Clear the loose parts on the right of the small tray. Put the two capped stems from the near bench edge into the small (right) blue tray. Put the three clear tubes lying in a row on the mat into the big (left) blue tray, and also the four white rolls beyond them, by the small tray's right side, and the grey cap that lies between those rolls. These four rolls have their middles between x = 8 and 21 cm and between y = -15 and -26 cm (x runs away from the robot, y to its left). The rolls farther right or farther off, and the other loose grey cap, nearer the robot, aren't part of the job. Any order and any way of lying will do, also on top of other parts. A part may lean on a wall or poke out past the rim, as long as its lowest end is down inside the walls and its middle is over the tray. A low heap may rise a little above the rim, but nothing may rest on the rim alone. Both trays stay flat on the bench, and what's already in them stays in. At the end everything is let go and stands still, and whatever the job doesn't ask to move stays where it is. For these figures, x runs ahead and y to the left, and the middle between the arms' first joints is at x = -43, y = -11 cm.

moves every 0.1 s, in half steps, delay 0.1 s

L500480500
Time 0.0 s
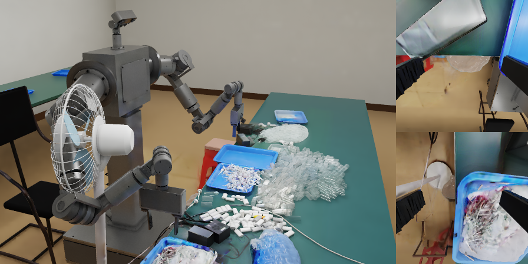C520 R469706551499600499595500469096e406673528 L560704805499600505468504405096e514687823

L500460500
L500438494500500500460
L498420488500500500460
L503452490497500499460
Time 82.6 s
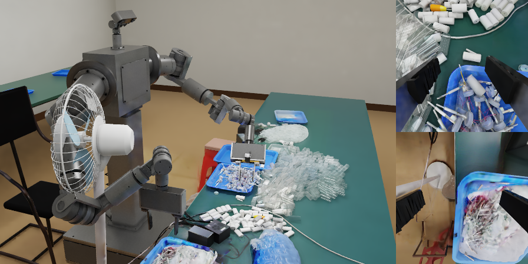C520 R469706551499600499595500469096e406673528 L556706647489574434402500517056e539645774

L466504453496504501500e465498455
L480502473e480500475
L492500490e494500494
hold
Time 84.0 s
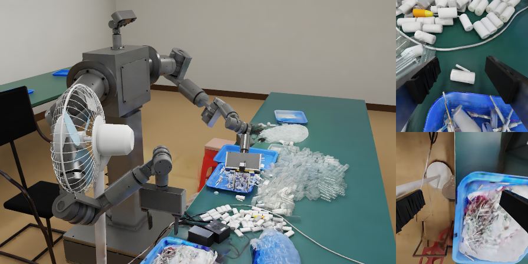C520 R469706551499600499595500469096e406673528 L551713638487572432402500519056e529646764

L498526501
L498528501
L497528499
L499516498
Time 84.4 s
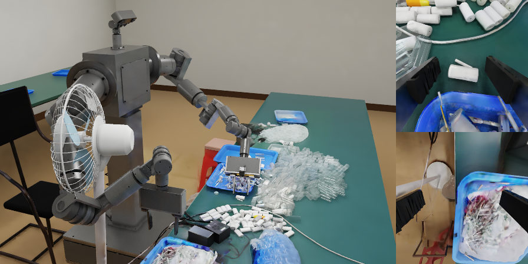C520 R469706551499600499595500469096e406673528 L551719639487572432402500519056e526648762

L500510500
L500514500
L498512501
L497506499
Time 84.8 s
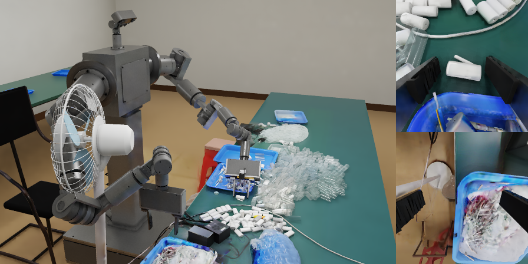C520 R469706551499600499595500469096e406673528 L551722638487572432402500519056e524648760

L500504500500500500475
L500500500498500501475
L500500500498500501490
L500502500500500500490
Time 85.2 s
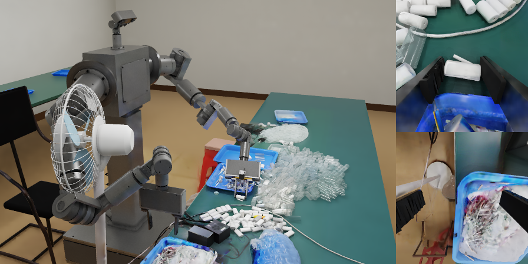C520 R469706551499600499595500469096e406673528 L550722638487572432402500519041e524648760

L500500500500500500490
L500480500
L500460500
L502438506
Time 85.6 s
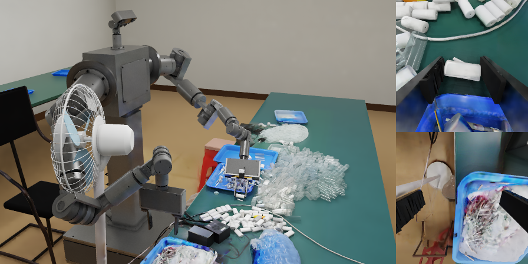C520 R469706551499600499595500469096e406673528 L550719638486572432402500519041e526648762

L502420512
L505412532500510500490
L504406547500520500490
L510412562499524498490
